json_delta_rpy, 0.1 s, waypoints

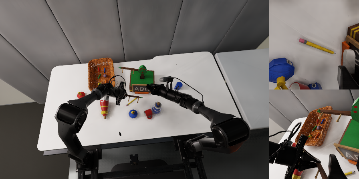R 328 -95 234, 66 66 -35, 40 -71 -58, 31. L 344 57 109, 22 -40 -89, 89 -28 35, 9. Camera -80 21 982, 47 -3 -88, -9 -100 -1

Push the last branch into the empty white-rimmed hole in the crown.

{"right": {"position": {"x": 11.3, "y": 14.1, "z": -10.0}, "rotation": {"roll": 0.6, "pitch": 0.3, "yaw": 0.2}, "grip": 0.32}, "left": {"position": {"x": 28.4, "y": -42.6, "z": 42.0}, "rotation": {"roll": -18.9, "pitch": 13.2, "yaw": 27.0}, "grip": 0.00}}
